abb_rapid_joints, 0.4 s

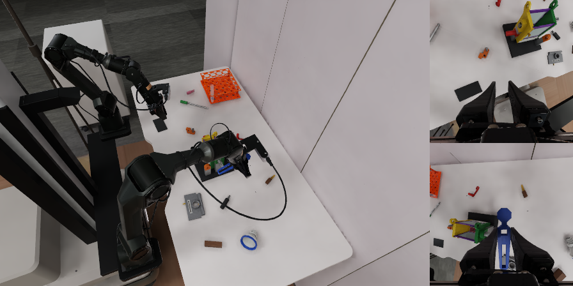R joints 15 103 -79 12 47 4, 410 -151 177, 32 27 -91, 15 -96 -24, 25. L joints -19 64 -32 -16 39 5, 212 193 159, 32 -30 -90, -26 -94 23, 24. Camera 134 -627 959, 22 58 -78, 93 -36 0
T_ROB_R: MoveAbsJ [15.4,102.8,-78.6,11.8,46.6,4.1], vmax, fine, tool0;
T_ROB_R: g_MoveTo 25.5;
T_ROB_L: MoveAbsJ [-19.0,63.7,-31.6,-15.9,38.5,5.3], vmax, fine, tool0;
T_ROB_L: g_MoveTo 23.9;

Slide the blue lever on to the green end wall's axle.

T_ROB_R: MoveAbsJ [26.8,98.6,-73.3,20.5,56.9,19.3], vmax, fine, tool0;
T_ROB_R: g_MoveTo 0.3;
T_ROB_L: MoveAbsJ [-3.2,54.6,-18.5,-46.5,48.2,4.6], vmax, fine, tool0;
T_ROB_L: g_MoveTo 23.7;
